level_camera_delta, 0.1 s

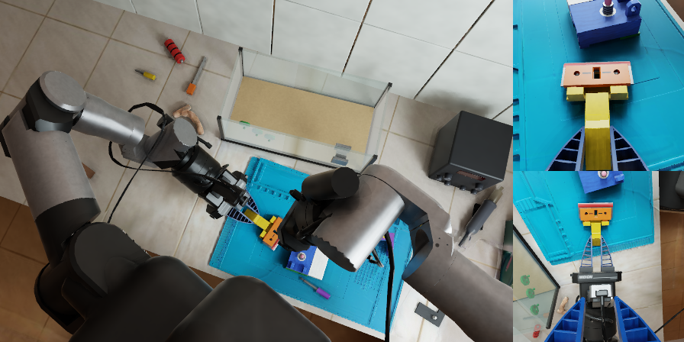R 56 785 135, -22 96 14, -56 -1 -83, 25. L -12 1042 181, 65 61 -45, -57 0 -82, 21. Camera 1055, 0 96 27, 100 0 0

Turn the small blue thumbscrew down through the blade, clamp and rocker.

R505503503502499499499 L500500500500500500479
